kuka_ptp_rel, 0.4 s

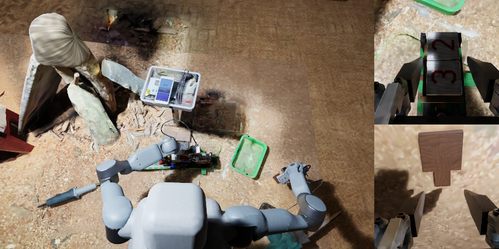R joints -39 21 -35 55 -45 23 -27, 314 -700 67, 13 -21 -97, 85 52 0, 49. L joints 22 -62 45 -82 -25 23 34, 403 -123 178, 2 -70 -71, -100 -6 3, 52. Camera 25 -30 1568, 40 1 -92, 3 -100 0

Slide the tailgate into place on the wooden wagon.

R: PTP_REL {A1 0.33, A2 0.67, A3 -0.24, A4 -1.01, A5 -0.62, A6 0.02, A7 -0.10}
R: GRIP(47.8)
